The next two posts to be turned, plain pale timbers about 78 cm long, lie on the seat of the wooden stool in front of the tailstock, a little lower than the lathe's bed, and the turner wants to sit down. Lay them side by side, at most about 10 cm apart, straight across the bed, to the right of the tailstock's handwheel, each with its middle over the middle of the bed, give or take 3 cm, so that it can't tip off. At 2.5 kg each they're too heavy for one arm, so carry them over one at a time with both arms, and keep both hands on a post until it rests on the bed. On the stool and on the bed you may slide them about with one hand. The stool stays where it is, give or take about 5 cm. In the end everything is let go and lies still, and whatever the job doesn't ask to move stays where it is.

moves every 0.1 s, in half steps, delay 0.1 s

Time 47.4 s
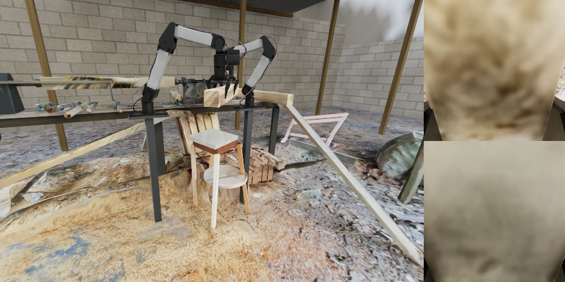C519 R531542608505598520597501475070 L509538523505597525597501475070

R547512634516492500490 L564512628525498494490
R544512639516492500490 L565512632529498493490
R539512646516490500490 L565510636531496493490
R536508654518490501490 L564508642533494493490
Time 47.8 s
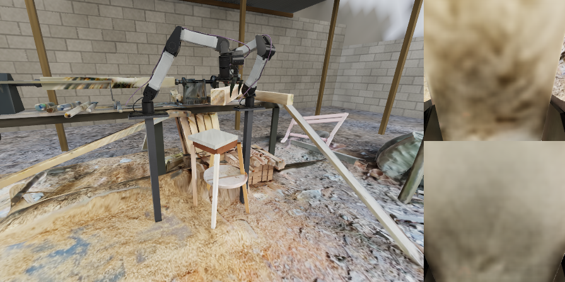C519 R542543625507598520596499473070 L518538541509595531596500473070

R531496665525490502490 L560508653538496494490
R531488673529490502490 L555506662542496496490
R526486680531492501490 L550504666544496495490
R524486682533492501490 L548500671546496495490
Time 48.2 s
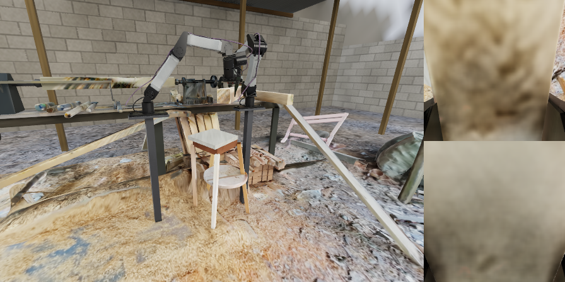C519 R549545642507598519596498473070 L525539558512592538596499473070

R518488683532494499490 L539496674545496493490
R514486686536494499490 L533492675545496493490
R500482688538494496490 L515490680545496493490
R489480690542494496490 L506486683545496493490
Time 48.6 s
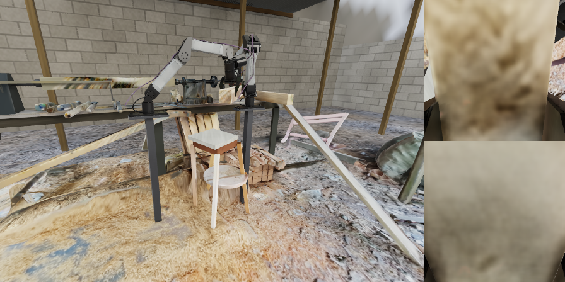C519 R551546662507598521596499474070 L528541578513588545596500473069

R475478694549494492490 L494484685545496493490
R467476695557494489490 L490484684545494493490
R461474696563494486490 L487490682543494493490
R455472695567492486490 L485498680543492493490
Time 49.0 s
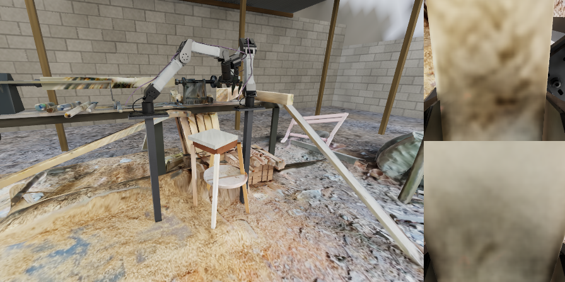C519 R548548682507596529597501474070 L525540598514585552596500473069

R455470695569492485490 L487506680542492494490
R458468699573492485490 L489510682540490494490
R467472681569490485490 L503518665538490494490
R479476665564490484490 L515518649537490492490
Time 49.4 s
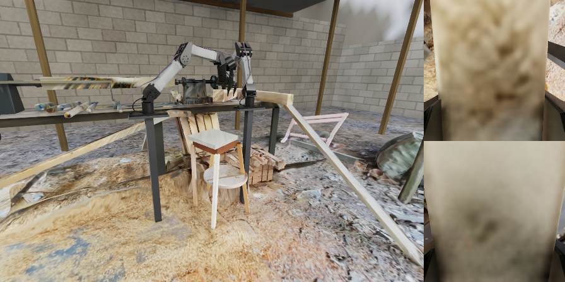C519 R540554700508590542597502477070 L519545615512583555597502476070

R491472637556492485490 L527512621537490490490
R497470616550492486490 L532504600537492488490
R499466597545492489490 L529488585537492488490
R497466587541494490490 L528478575535494489490
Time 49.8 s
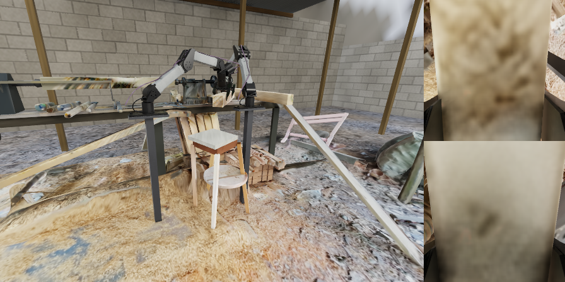C519 R538557709509586550598502479070 L519552624510582556598503478070

R499466583539494490490 L525474573533494489490
R498466581539494490490 L525474571533494489490
R498466581539494490490 L525474571533494489490
R498466581539494490490 L525474571533496489490
R498466579539494490490 L525472569533496489490
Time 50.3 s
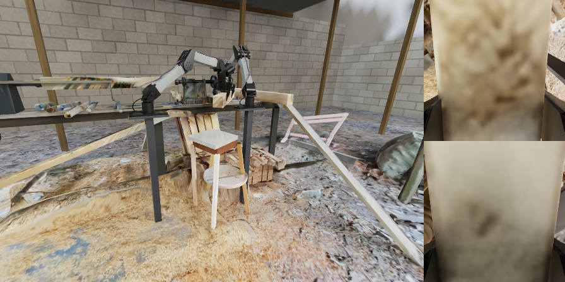C519 R538557710508585551598502480070 L519553625510582557598503479070

R499468573535496491490 L524470563531496489490
R498468563531496493490 L520468554529496490490
R498470553528498496490 L517470544525496492490
R499472545524500498490 L514472536521496493490
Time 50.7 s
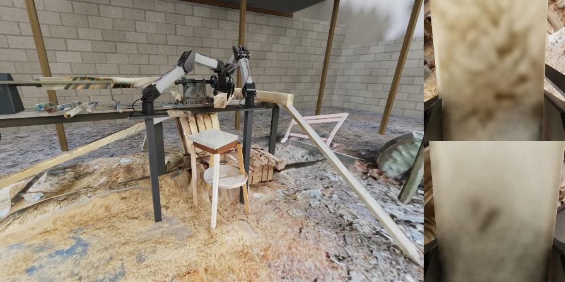C519 R538557715510582557599500483070 L521553629511578561598503478070

R498472537520502501490 L510476529517494493490
R496474529517504504490 L508478523513494494490
R498474525515504504490 L507480517511494494490
R497476521513504506490 L504482514509496495490
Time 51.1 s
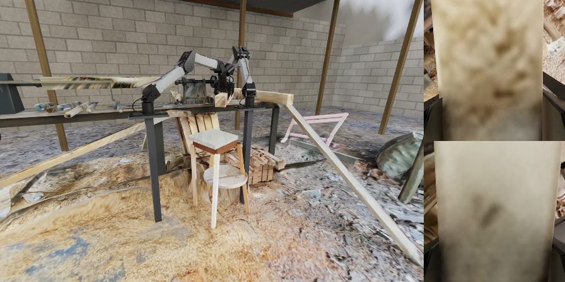C519 R538556717511579560599499485071 L522552631512575565598503478070

R497478519513504504490 L504482512507496495490
R498480514511506506490 L503484508506496497490
R498482510509506507490 L501488504504496497490
R497484509507506507490 L500488502
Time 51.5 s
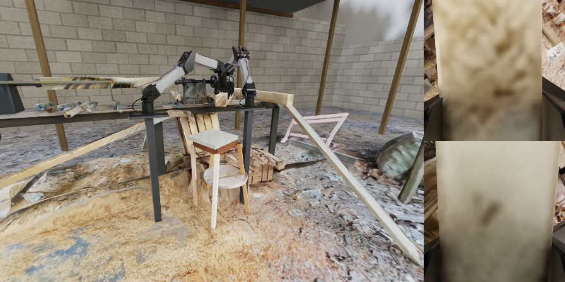C519 R538556719511577562599498485071 L522551633512573567598503479070

R497484507507506507490 L500490502
R499484506505506505490 L500490500
R499486506505504505490 L500492500
R499486504505504505490 L500492500
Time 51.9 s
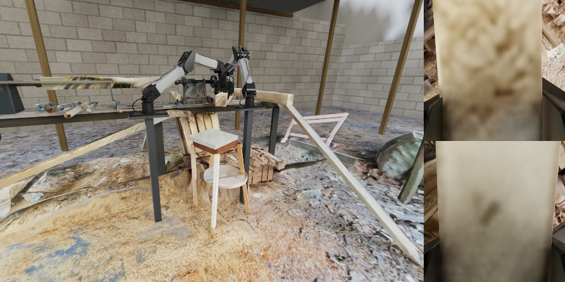C519 R538555719511577563599499485071 L522551633512573567598503479070

R499486504505504505490 L502492500
R499486504505504505490 L502492500
R499488504505504505490 L502492500
R497486505505504505490 L502492500
R497486505505502503490 L502492500
R496486503 L502492500
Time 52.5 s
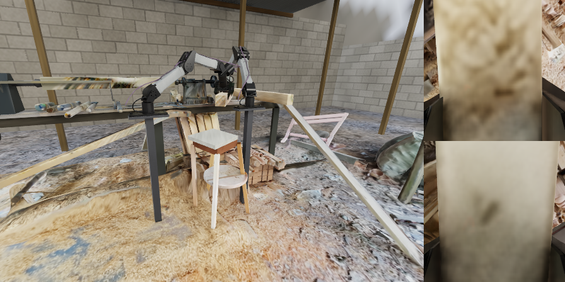C519 R538556719511577563599499484070 L522551633512573567598504479070

R497486505 L502494500
R496488503
R498488502
R498488502
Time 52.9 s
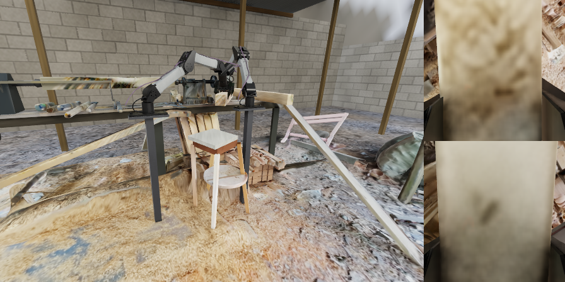C519 R538555719511577563599500484070 L522550633512573568598504479070

R498490502
R498492502
hold
L502502498
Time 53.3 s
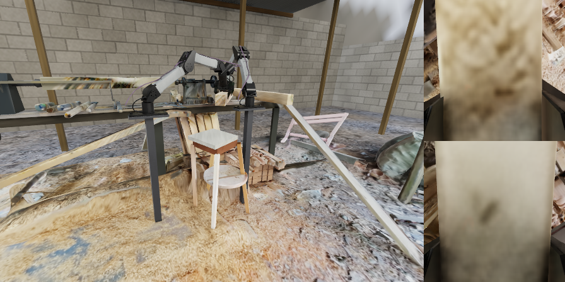C519 R538554719511576564599500483070 L522550633511572568598504480070

L502502498
R498502500 L504514497
R498506500 L502526498
R498510500 L502536498
R498512500 L504544497
R498512500 L501548496
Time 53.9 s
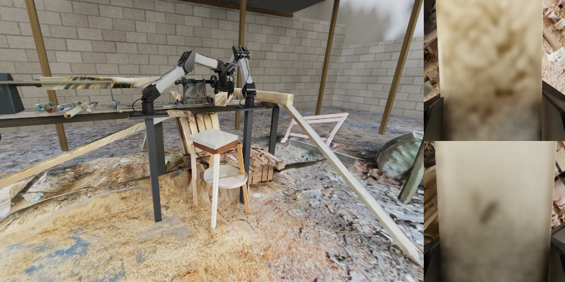C519 R538554719511576565599500483070 L522550634511572569598503481070

R496514499 L501546496
R496514499 L501542494
R493516497496496503490 L501538492
R493516497496496503490 L501538492
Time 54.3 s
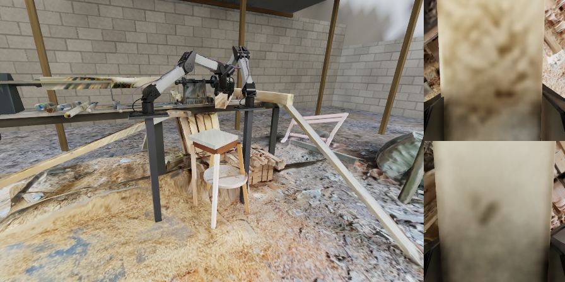C519 R538554720512575565598500482070 L522553634511571569598503482070

R493516495496496503490 L501536492
R493518495494496503490 L501536492494504499518
R493518495494496503490 L500536490494504499518
R493518495494496503490 L500538486492506501516
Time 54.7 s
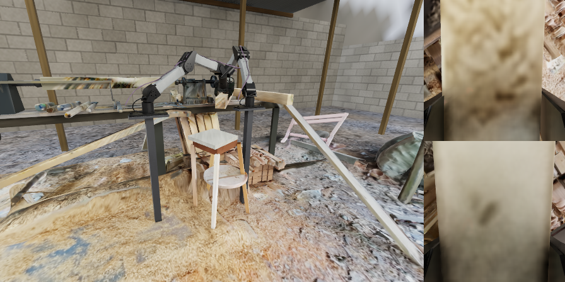C519 R538554720512574566598500482070 L523550637511567574599500485078

R493518495494496503490 L488574461476514514500
R493518495494496503490 L482608450467516523500
R493518493494496503490 L482610450465516524500
R491518495494496503490 L487594453469516521500
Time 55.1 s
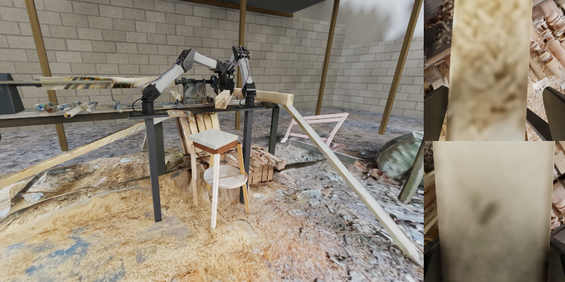C519 R538554720512574566598500482070 L524545639513561578599495487087

R493516495494496503490 L488556451470514519500
R493516495494496503490 L488518447474512518500
R495512505496494503490 L487456439482510513500
R494508515496492501490 L490398435489508506500
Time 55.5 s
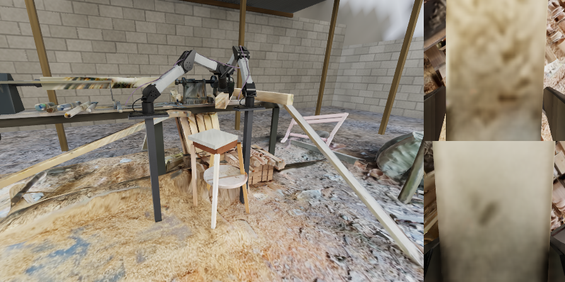C519 R538554720512574566598501482070 L521551635511569572599501485087

R498502529496488501490 L477374415486504502500
R500496542498484498490 L468348394484502500500
R505492558498480498490 L446350383477496497500
R513486569501476496490 L425372382471488498500
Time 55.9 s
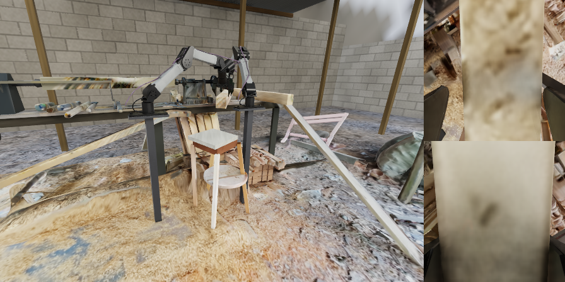C519 R537555721508576564599503483070 L519542626509574567598504483087

R520480576505474495490 L419414391466486501500
R524476575509472495490 L421454397464488503500
R527478569509470493490 L443486418469492507500
R524482563507468493490 L460494439477496506500
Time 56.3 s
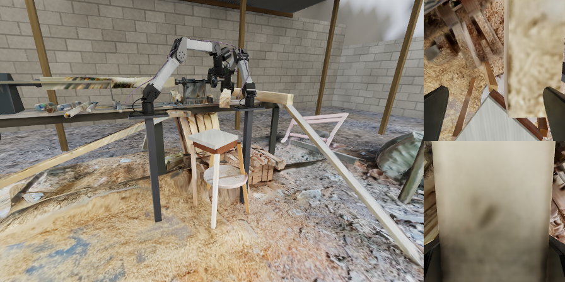C519 R538554728504577564599505489070 L510529615506580560599502488087

R521484559507464491490 L480484459484498500500
R519484558507462493490 L485480466488500500500
R516484554507460493490 L485478468490500500500
R516482552507460493490 L487476470492500499500
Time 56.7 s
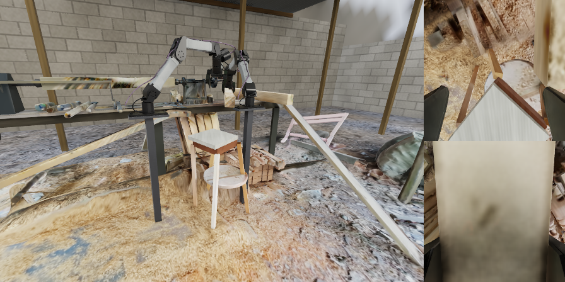C519 R541554734499576565600505495070 L508530612504583556599503490087

R518480550507460493490 L490476475493500497500
R520478550509458493490 L493476481
R523480545509458493490 L498480488
R525480543509456493490 L499492494
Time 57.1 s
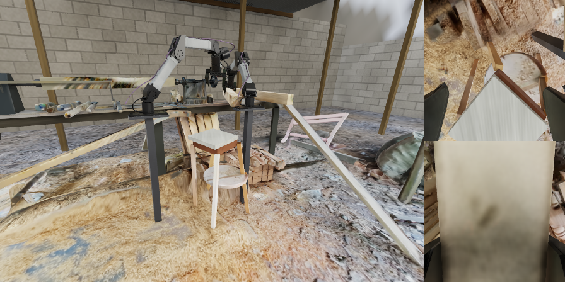C519 R544554738495576565600505502070 L507528609504584554600501490087

R527480542509456493490 L502504498
R530482540509456495490 L504506499
R532482538509454495490 L504506499
R534484535509454495490 L502506502
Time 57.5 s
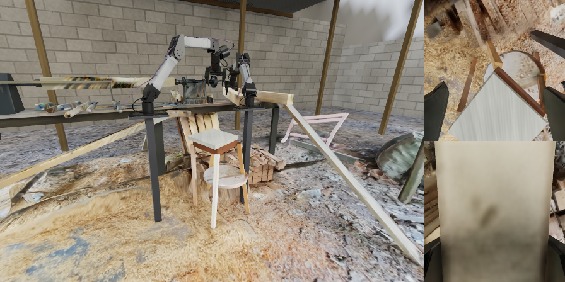C519 R548554742490576564599505510070 L506527608505585553599501490087

R536484537509452495490 L502506502
R536484535509452495490 L500506502
R539486532510450497490 L500506502
R541486528510450497490 L498506502
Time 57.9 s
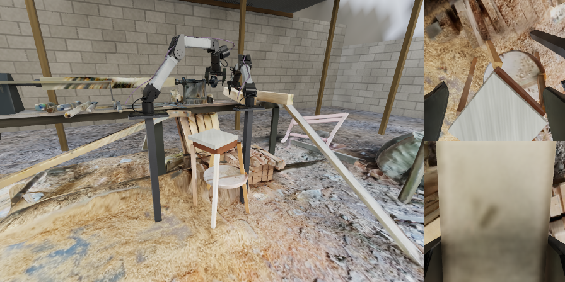C519 R554554745485576563598505517070 L507527608505585553599501490087

R545486519512448496490 L498506500
R550486511512448496490 L498506500
R545488491510450497490 L498506500
R539492476510452497490 L498506500
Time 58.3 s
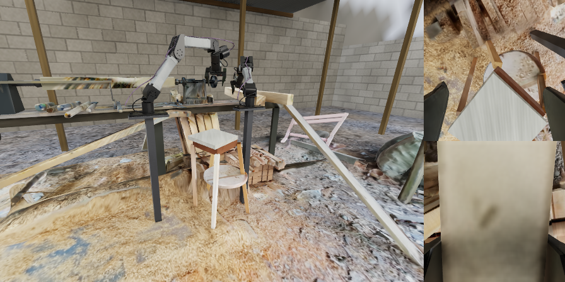C519 R562553747479575562597505526070 L507527608505585553599501490087

R531496463508456497490 L498506500
R525496452508460497490 L498506500
R524486448506464497490 L498506500
R530488445503468495490 L498504502
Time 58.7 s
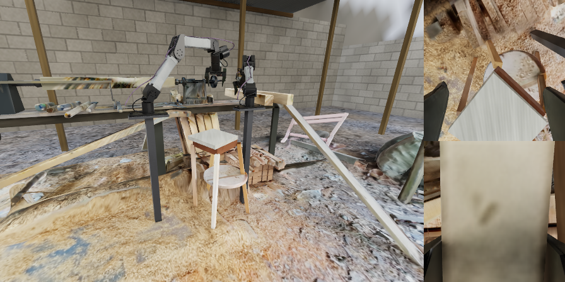C519 R567555744474573563594505533070 L506527608505585553599501490087

R533488448503474495490
R533488448501476496490
R526496456497478494490
R515504465495478495490
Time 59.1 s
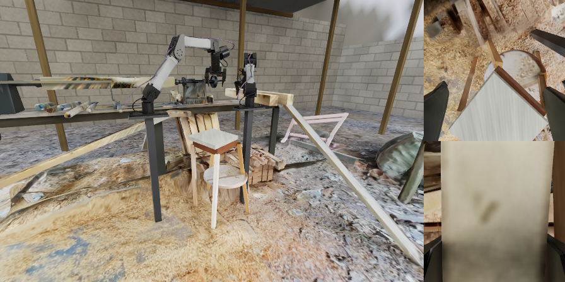C519 R570555740472572563593505536070 L506527608505585553599501490087

R505512469493478493490
R503518467491478493490
R503522467491478491490
R501526467489478492490
R503526467489478492490
R501526467489478492490
R501524467489478492490
R501524467489478492490
R501524467489478492490
R501524467489478492490
R501524467489478492490
R503524469489478492490
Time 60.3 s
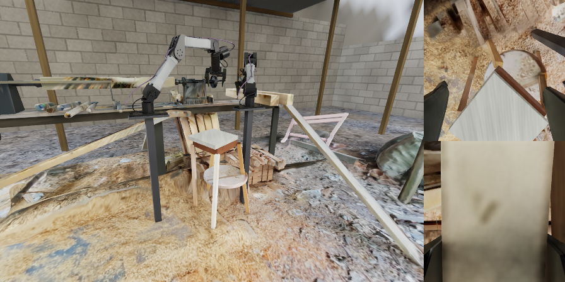C519 R570555739472573563593505537070 L506527608504585553599501490087

R503524469491480491490
R506524473491482491490
R507524477491488493490
R511522478491492493490
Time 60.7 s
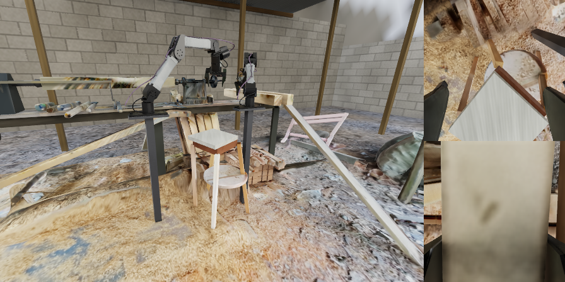C519 R569555738468573560590504543070 L506527608504585553599501490087

R511522482491498495490
R512520486491502495490
R514520488491504495490
R515520490493506497490
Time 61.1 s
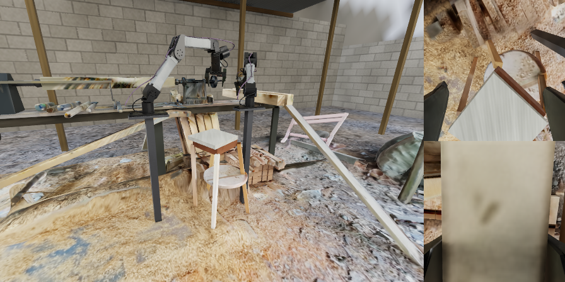C519 R568555737465574558588504548070 L507527608505585553599501490087

R513520490493506497490
R513520492493506497490
R513520492493506497490
R513520492493506497490
R513518492493506497490
R511518492493506497490
R511518492493506497490
R511518492493506497490
R511518492493504497490
R511518492493504497490
R511516492493504497490
R511516492493504497490
R511516492493504497490
R511516492495504497490
R511516494495504497490
R509520491493504497514
R505520491493504497514
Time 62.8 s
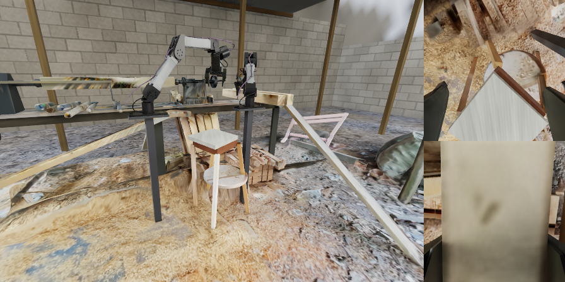C519 R569555737465574558588503548071 L507527608505585553599501490087

R511486478494506499512
R506444473497504507500
R507394452500504510500
R512350444504504514500
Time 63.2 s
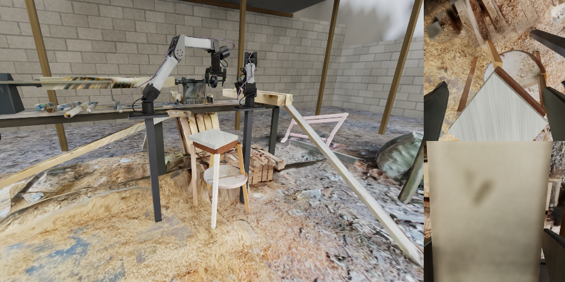C519 R573555733472579554588499547084 L507527608505585553599501490087

R500326433504502512500
R483322428502500512500
R459350431498498510500
R427386432490494516500
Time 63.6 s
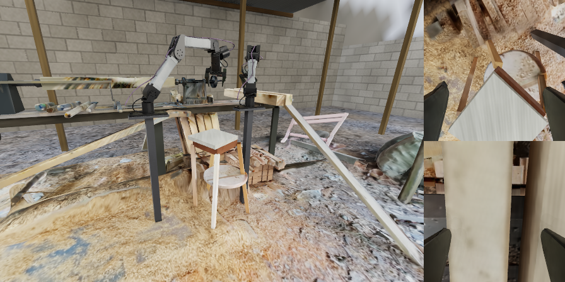C519 R584533721480582554590494542084 L507527608505585553599501490087

R407444449487490522500
R405482472488490528500
R404494492494490529500
R404490505499490531500
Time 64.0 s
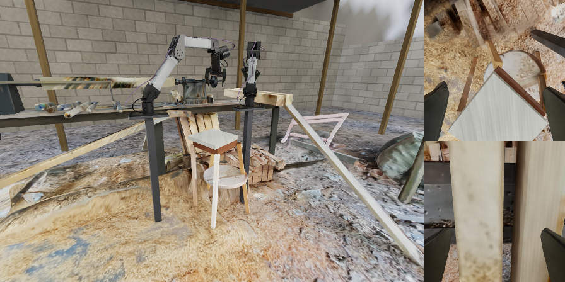C519 R586524713485585550591492541084 L507527608505585553599501490087

R405488511503490530500
R405486515505490530500
R413486515505492530500
R433486512505496530500
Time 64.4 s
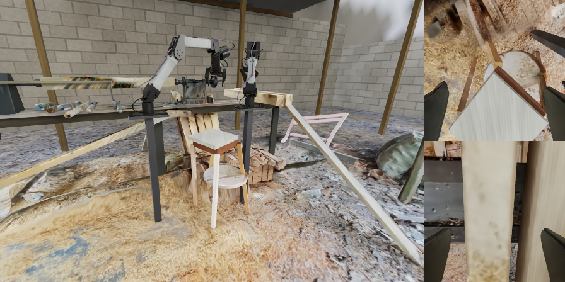C519 R582524712483586548590493544084 L507527608505585553599501490087

R455486509504498526500
R469490507503498522500
R476496504503498518500
R482500503502498512500
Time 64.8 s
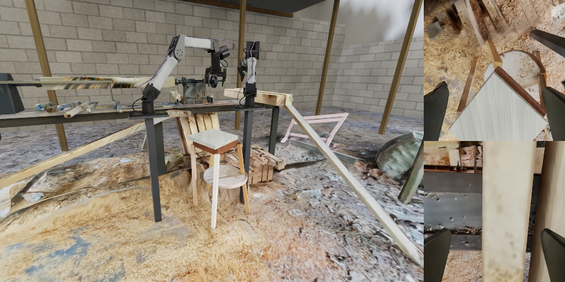C519 R576522714477584550590499544084 L507527608505585553599501490087

R488500502501496508500
R494502501
hold
R500504502
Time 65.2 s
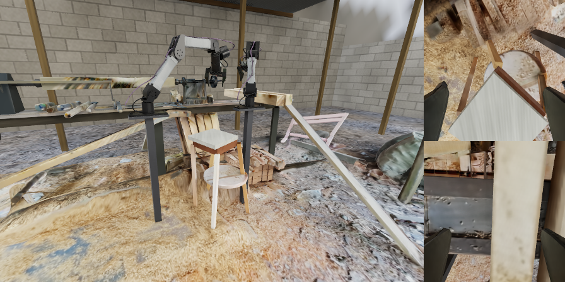C519 R574522714472582550589503545084 L507527608505585553599501490087

R502504502
R504504501
R504504501
R502504502
R502504502
R502504502
R502504502
R502504500
R502504500
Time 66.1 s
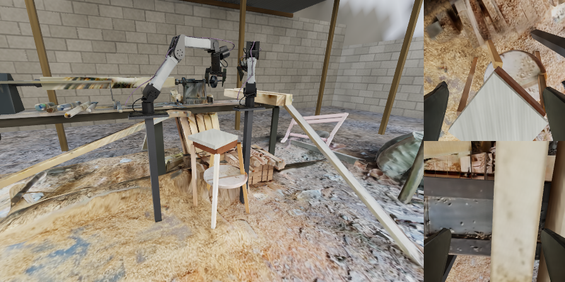C519 R574522714472582550589503545084 L507527608505585553599501490087

R502504500
R502504500
R502504500
R502504498
R502504498
R502504500
hold
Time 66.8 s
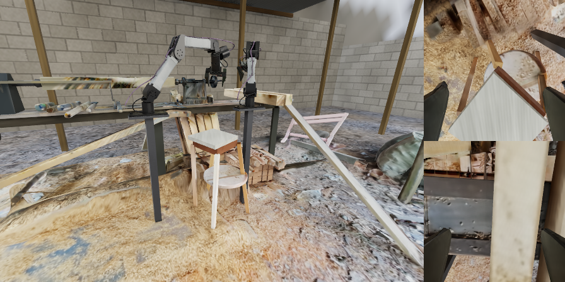C519 R574522714472582550589503546084 L507527608505585553599501490087

hold
hold
hold
hold
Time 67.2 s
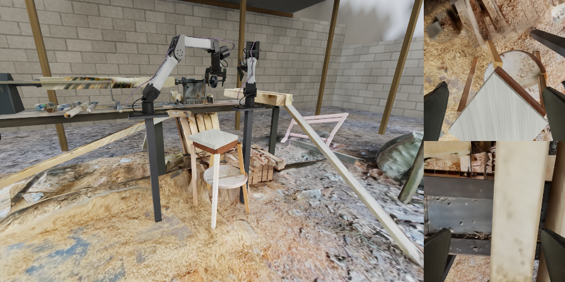C519 R574522714472582550589503546084 L507527608505585553599501490087

done
